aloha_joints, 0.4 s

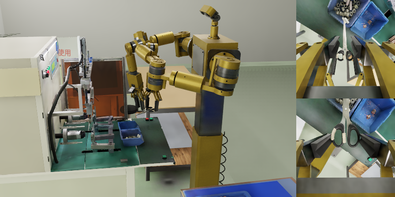R joints -8 93 18 -76 74 104 51, 301 -49 179, 7 6 -100, 64 -77 0, 65. L joints -7 103 -4 -41 -105 93 -110, 374 8 217, -18 -14 -97, 63 -77 0, 28. Camera 513 1776 917, -10 -93 -34, -99 10 0
[-0.124, 1.799, -0.067, -0.721, -1.829, 1.630, -1.927, 0.30, -0.134, 1.629, 0.309, -1.322, 1.285, 1.807, 0.887, 0.72]

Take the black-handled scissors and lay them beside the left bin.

[-0.053, 1.794, -0.041, -0.761, -1.800, 1.571, -1.936, 0.32, -0.134, 1.629, 0.309, -1.322, 1.285, 1.807, 0.887, 0.59]
